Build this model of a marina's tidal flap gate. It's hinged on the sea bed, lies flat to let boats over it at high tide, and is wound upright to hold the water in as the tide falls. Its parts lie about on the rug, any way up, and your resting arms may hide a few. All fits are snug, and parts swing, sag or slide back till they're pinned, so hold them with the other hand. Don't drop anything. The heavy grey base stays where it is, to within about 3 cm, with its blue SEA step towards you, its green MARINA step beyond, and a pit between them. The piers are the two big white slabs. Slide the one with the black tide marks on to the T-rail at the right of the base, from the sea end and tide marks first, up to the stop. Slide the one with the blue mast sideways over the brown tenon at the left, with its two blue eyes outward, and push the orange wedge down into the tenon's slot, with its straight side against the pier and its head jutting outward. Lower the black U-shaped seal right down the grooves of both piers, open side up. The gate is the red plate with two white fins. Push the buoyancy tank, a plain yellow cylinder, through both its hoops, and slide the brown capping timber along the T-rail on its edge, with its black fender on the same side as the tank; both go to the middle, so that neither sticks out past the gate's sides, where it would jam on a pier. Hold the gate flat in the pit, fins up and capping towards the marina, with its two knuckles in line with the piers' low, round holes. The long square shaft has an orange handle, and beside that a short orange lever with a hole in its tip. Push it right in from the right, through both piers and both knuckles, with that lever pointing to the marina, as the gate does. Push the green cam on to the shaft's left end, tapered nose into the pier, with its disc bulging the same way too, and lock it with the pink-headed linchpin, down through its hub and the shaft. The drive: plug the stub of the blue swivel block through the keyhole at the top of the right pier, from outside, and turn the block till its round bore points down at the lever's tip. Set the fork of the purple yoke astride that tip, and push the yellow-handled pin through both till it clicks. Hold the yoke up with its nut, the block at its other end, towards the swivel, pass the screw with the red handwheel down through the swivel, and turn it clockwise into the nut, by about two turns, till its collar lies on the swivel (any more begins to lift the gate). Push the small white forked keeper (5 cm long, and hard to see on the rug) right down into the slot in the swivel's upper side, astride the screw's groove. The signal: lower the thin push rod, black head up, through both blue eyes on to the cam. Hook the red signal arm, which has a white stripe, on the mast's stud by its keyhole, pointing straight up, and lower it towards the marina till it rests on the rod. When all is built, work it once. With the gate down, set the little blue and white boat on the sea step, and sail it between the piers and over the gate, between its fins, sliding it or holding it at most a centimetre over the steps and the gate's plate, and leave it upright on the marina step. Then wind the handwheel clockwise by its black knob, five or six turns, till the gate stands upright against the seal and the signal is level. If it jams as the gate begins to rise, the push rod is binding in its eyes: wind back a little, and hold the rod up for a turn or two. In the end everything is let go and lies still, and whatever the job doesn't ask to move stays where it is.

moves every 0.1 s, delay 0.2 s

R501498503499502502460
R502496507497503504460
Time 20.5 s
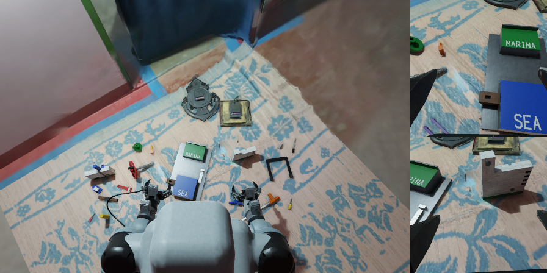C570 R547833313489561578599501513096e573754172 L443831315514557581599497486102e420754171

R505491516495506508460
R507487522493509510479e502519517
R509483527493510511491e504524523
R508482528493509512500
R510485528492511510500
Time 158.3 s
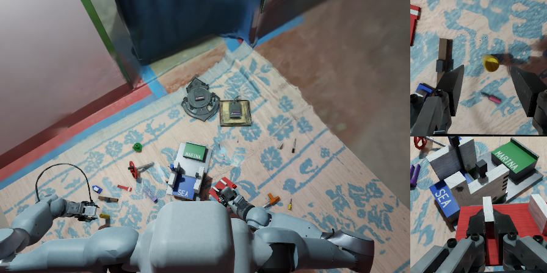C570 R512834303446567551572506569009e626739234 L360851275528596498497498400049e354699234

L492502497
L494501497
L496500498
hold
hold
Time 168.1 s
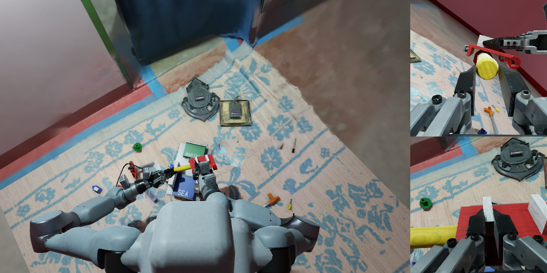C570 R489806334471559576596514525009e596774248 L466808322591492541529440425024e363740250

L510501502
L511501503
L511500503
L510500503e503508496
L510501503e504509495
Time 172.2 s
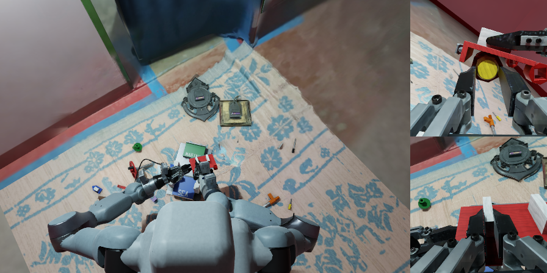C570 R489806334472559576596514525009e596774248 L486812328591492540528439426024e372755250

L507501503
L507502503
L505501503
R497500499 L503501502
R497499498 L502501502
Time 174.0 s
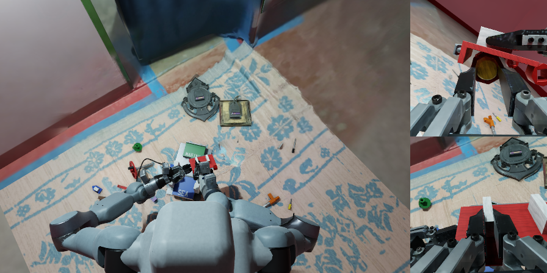C570 R489806334471559575596515525009e596774248 L486812327591492540527440425024e372755250

R502500501 L497500501
R502501501 L497500501
R503501501 L498501501
R503501501 L498501501
R503501501 L498501502
R503501501 L498501502
R503501502 L498501502
R503501501 L498501502
R502501501 L498501502
R502501501 L498501501500499501514
R502501501 L498501501500499501512
R502501501 L499501501500499500509
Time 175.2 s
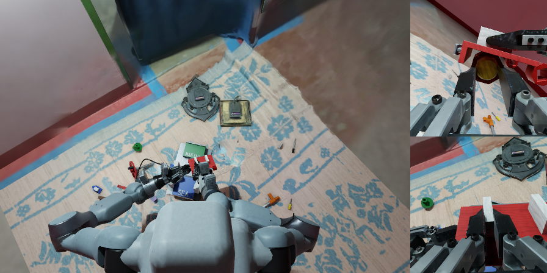C570 R488806333471559575596515526009e596774248 L486812327591492540527440425024e372755250

hold
L501500499
hold
L501500498
L497500496
L492500494
L482502490
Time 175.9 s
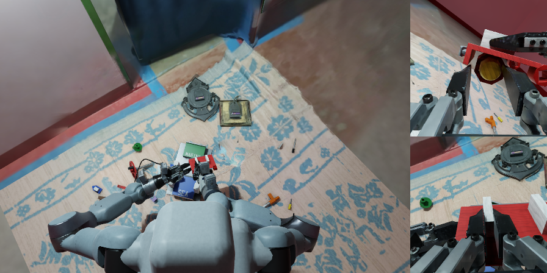C570 R489806333471559576596515525009e596774248 L484812328591492541528440425034e371753249

L475503487
L469509488498500504516
L468511490496499506516
L476507492497499504511e491487488
L479509492496499506500e491487488
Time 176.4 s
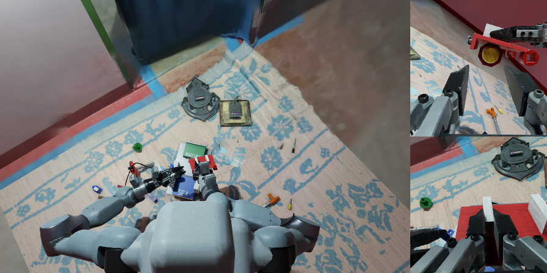C570 R489806333471559576596514525009e596774248 L470815323590497543532439427046e367747245

L474513492495498508500
L469515494495497510500
L485509495497498506500
L485508494496499505500
L478512492494498508500
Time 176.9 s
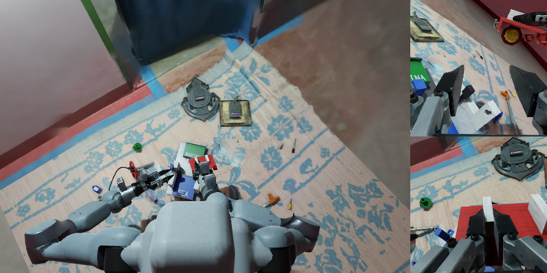C570 R489806333471559576596514525009e596774248 L457821321588512546543439433049e361738241

L468517493494497511500
L484509493496499506500
L484510493496499506500
L477514493495498508500
L469517492494497510500
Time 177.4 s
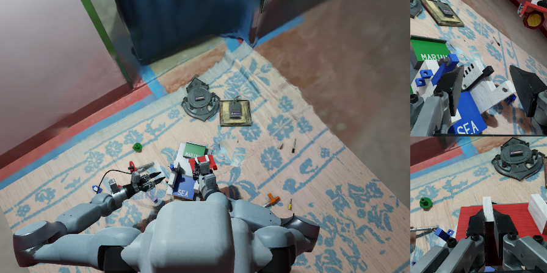C570 R489806333471559576596514525009e596774248 L443827319582529549556441441049e358728240

L483510494496498506500
L484510494496499506500
L477514493494498508500
L469517493494497510500
L483510494496498506500
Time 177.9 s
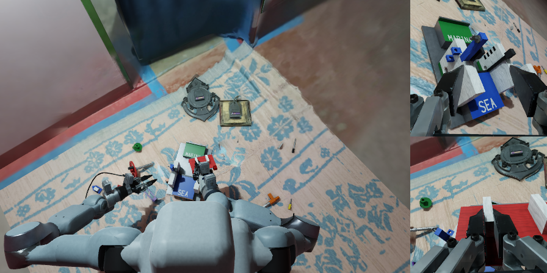C570 R489806334471559576596514525009e596774248 L431834317575544549566445449049e356722240

L484510493496498506500
L477514492494498509500
L470517492493498510500
L483509495496499506500
L482510496497498506500
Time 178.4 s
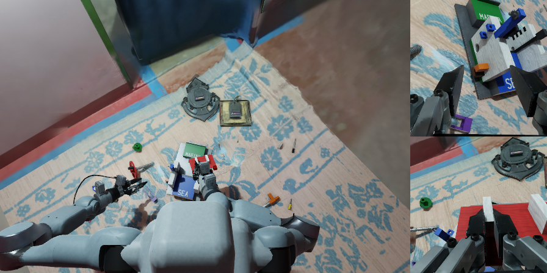C570 R489806334471559576596514525009e596774248 L417841314565559548576451457049e355715239

L474515494495497509500
L469517492494497510500
L482510495496499506500
L481511495496499507500
L473514495495497509500
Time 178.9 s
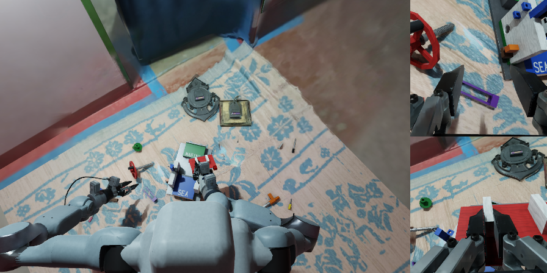C570 R489806334471559576596514525009e596774248 L406846312554570546584459464049e355711239

L468515495494497510500
L481510496496498507500
L480510497497498507500
L475514495495498509500
L469516495494497510500
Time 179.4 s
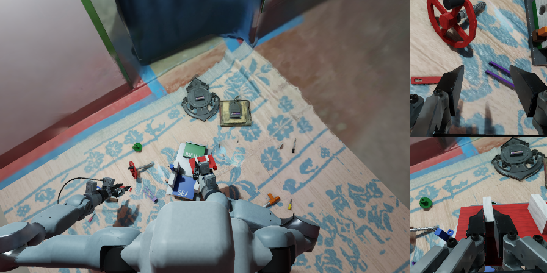C570 R489806334471559576596514525009e596774248 L393853310541581541591469472049e354710239

L481509498497498506500
L481510498497498506500
L473515496495498509500
L468516496494497511500
L480509498497498506500
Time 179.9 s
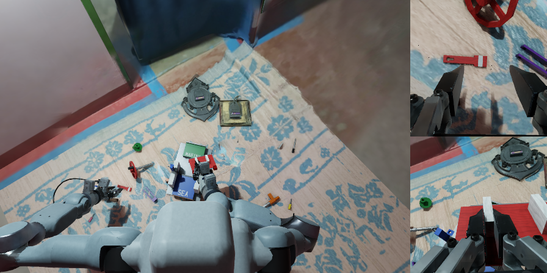C570 R489806334471559576596514525009e596774248 L377860307524591534596483479049e355711240

L485508499497499505500
L481510497496498506500
L482509499497498506500e501510496
L484508498498499505500e501509495
L489507497498499504500
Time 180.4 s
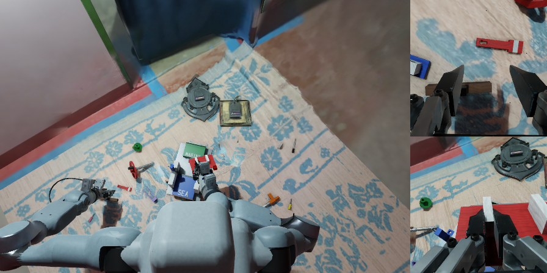C570 R489806334471559576596514525009e596774248 L368864307513595530598491483049e355714240

L491506496498499503500
L494504498499500502500
L493504499499500503500
L494504499498499503500
L495504499
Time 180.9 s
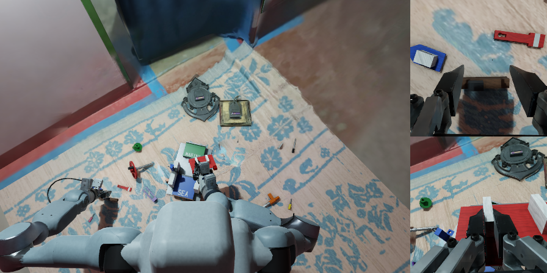C570 R489806334471559576596514525009e596774248 L363867305508596527599496485049e355717239

L494503500499500502500
L495503499
hold
hold
hold
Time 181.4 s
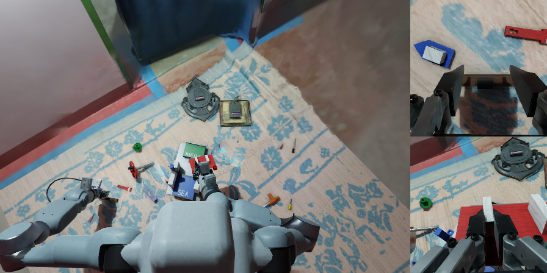C570 R489806334471559576596514525009e596774248 L360868305505597526599499486049e355718239

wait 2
L500504495500500500487
L500507491500500500487
L498513482499500501491
L497516478
L498512484
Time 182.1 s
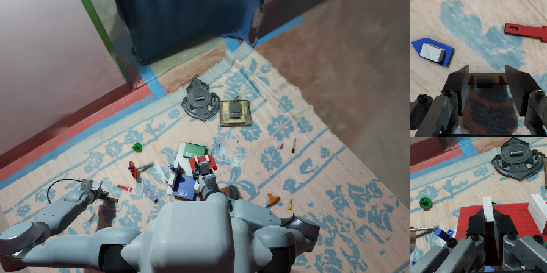C570 R489806334471559576596514525009e596774248 L360871301505597526599499486037e356719238

L497511488
L497511491
L498509490
L500509495
L500509500
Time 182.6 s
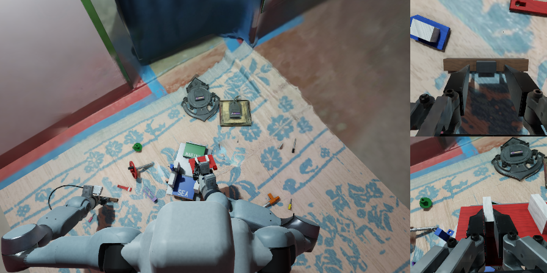C570 R489806334471559576596514525009e596774248 L360876296504597525599499486037e356722238

L501507501
L499506501
L499507501
L500507501
L500504501
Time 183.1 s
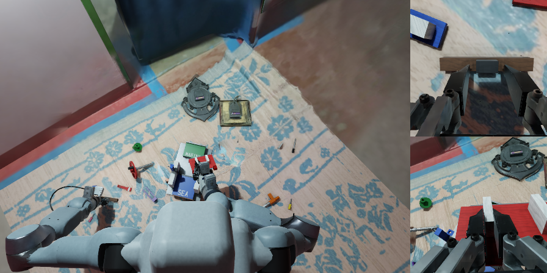C570 R489806334471559576596514525009e596774248 L360880297504597525599499486037e357726238

L500504501
L500506501
L500504500
hold
L500500499500500500463
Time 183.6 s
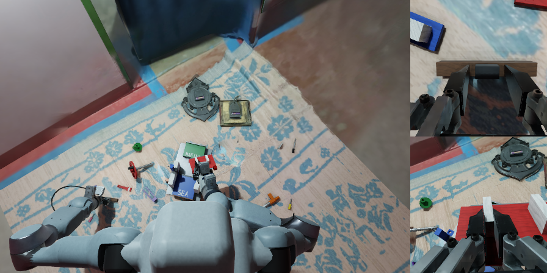C570 R489806334471559576596514525009e596774248 L360882298504597525599499486037e358728238

L500500499500500500463
L500500499500500500475
L500500499500500500477
L500500499500500500477
L500500499500500500477
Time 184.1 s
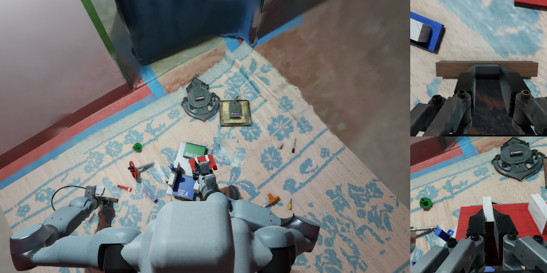C570 R489806334471558576596514525009e597773248 L360882297504597525599499486024e357726238

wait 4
R500500500502499498492 L500495500
R500499500504497497492 L500489500
R499500498506493494492 L506480500501502498490
R499500499509491492492 L514474500503504497490
R498500499510490492492 L523473499504508494490
R499501498510490492492 L531476497504510492490
R500501498508492493492 L526482496503508494490
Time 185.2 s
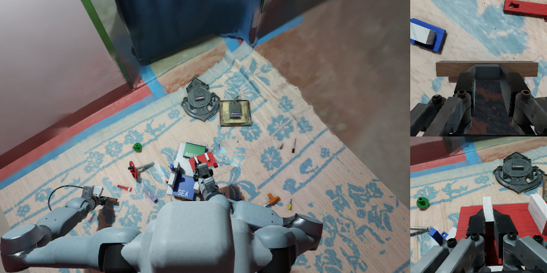C570 R488805334467550580592498539009e601770250 L365871298512595530597495478024e355718238

R499501498507493494492 L527484496504509493490
R498500499508492493492 L531481496505511492490
R500501499507492494492 L526482495504510493490
R500501499507492494492 L528482496504510493490
R500500499509492493492 L530481496505510492490
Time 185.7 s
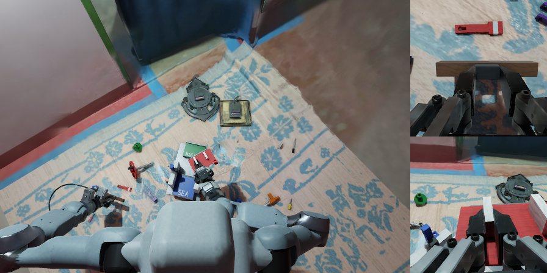C570 R488804333461542582585482550009e606765253 L379861297529590534591486461024e354709238

R499500498508493493492 L528482496504509493490
R500501498507492493492 L527483495504510493490
R499500499508491493492 L531480496505511492490
R501501500508493494492 L527482496504509493490
R500501499508493494492 L527482496504509493490
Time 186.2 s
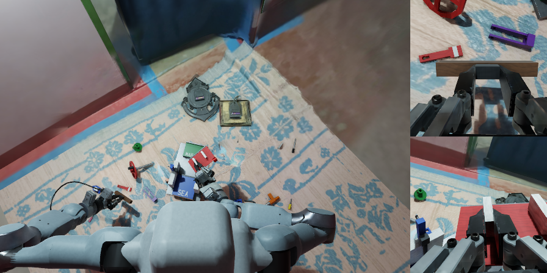C570 R487803333454535582575465557009e610760256 L392852296545582535581480445024e354705239

R500501499508492493492 L529480496505511492490
R500500500508492493492 L527482496504510493490
R500500499508492493492 L527482498504510493490
R500500499508492493492 L530479499505511492490
R500501499508493494492 L527480500505509493490
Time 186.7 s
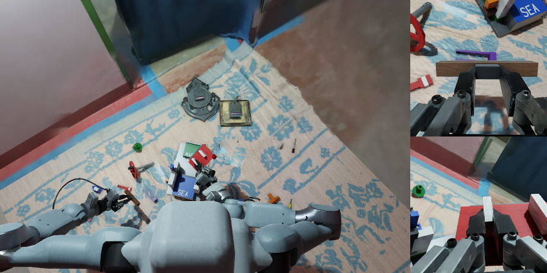C570 R486803333446527579560447560009e613755259 L407842294563571531565475428024e354703239

R500500500508493494492 L527481499505509493490
R500501499508492493492 L529479499506511492490
R501500500508493493492 L527480500506510493490
R501500500508493493492 L528481500505509493490
R500500499508492493492 L531479498505510492490
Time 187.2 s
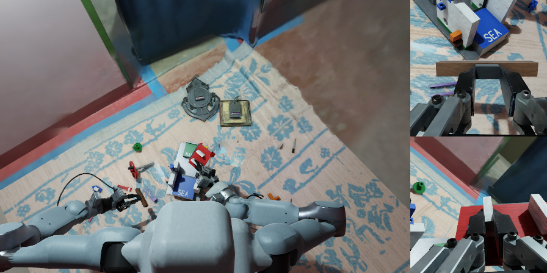C570 R486802332438522575545431557009e616750262 L421832293576560525548475416024e354703239

R501500500508492494492 L528480499505510492490
R500500500508492493492 L527480499505510492490
R501501500508492492492 L529479500506510492490
R501500500508493494492e504494500 L527480500506509493490
R501500500508493494492e504494499 L528480499505510493490
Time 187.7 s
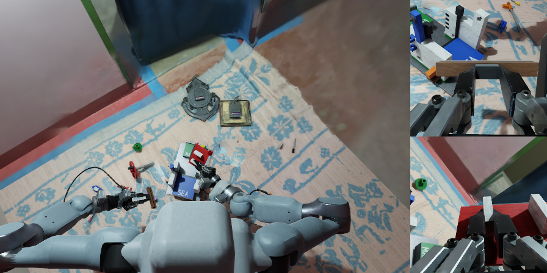C570 R485801332429519568528419551009e618746264 L436822291587547516529478407024e354707239

R501500500508493493492 L529479498505511492490
R501499501508493494492 L528480500506510493490
R500500500508492494492 L527480500506510493490
R501501500508492493492 L529478499506510492490
R501500501508493493492 L527480500505509493490e503522494
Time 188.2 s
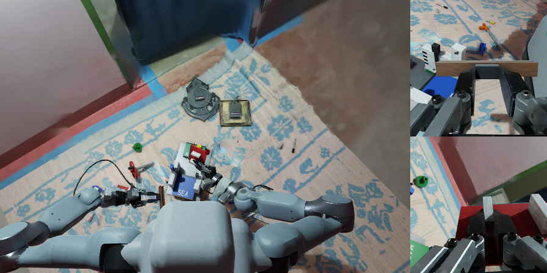C570 R484801331422517560512409540009e619743265 L450812290594534503509484402024e355715238

R500499500508493493492 L527480499505510493490e504526494
R500499499509492493492 L528479500506510492490
R501500500508493494492 L524482500505508493490
R501501500509492492492 L520485505504507495490
R501500499510491491492 L517489507503506496490
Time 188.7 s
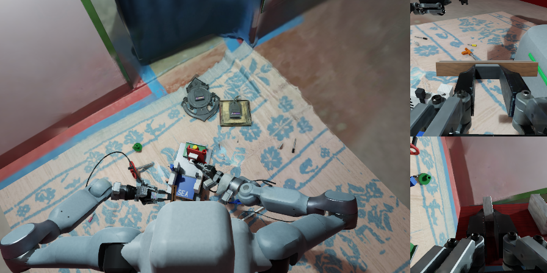C570 R484800331417517553497404528009e620739268 L462803290597523491492492401024e357724238

R502499501507494495492 L511492509503503497490
R501500501507493494492 L503499508
R500500499510490491492 L500501508
R500497501513489491492 L500501506
R500498501513489491492 L499501503e502506496
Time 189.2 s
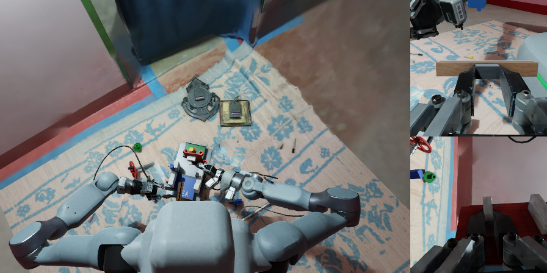C570 R483800330411521541479402506009e621735270 L467800293597519486486496401024e359731239

R501500500512489490492 Le502506495
R501499501512489490492e502493502
R501499501512489490492e501494502
R500497502512490491492
R500496503513490491492
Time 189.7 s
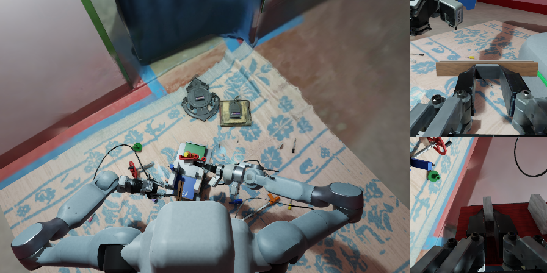C570 R483800328408530527464409478009e621730274 L467800293597519486486496401024e359733238

R500497501513489491492
R499498499512488491492
R499498500512489490492
R499498501512489490492
R498497499512489491492
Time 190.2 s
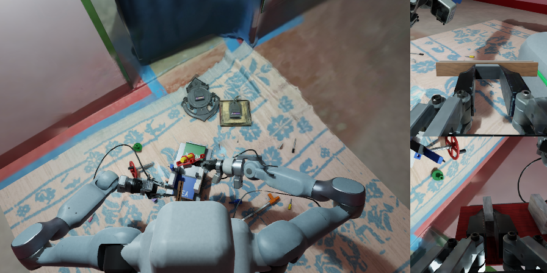C570 R483800329410539517457423452009e621727277 L467800293597520486486496401024e359733238

R498497499512489491492
R498497498512489491492
R498497499512488491492
R498497498512488491492
R498496499512489491492 Le502504496
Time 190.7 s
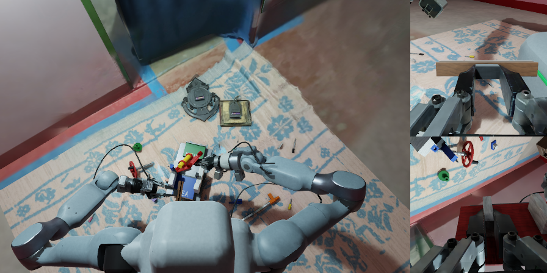C570 R482799328415552509459445428009e619723282 L467800293597520486486496401024e360733238

R498497498512489491492 Le502504496
R498497498512488491492e495496509
R498498498512488491492e495496509
R497495499512489491492
R497495498512489491492
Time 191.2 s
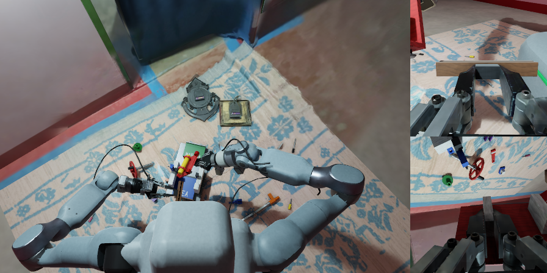C570 R482799328424565505469470410009e617719288 L467800293597520486486496401024e360734237

R498497497512489492492
R498498497511489492492
R499498497507492494492
R498498498505495496492e494486510
R500501499503498498492e496489507
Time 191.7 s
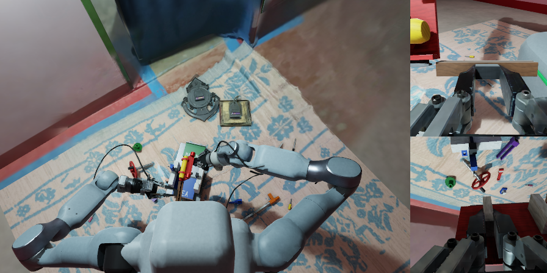C570 R481798327433574506484494401009e613715293 L467800293597520486486496401024e360734237

hold
hold
hold
hold
L499499499499500498490
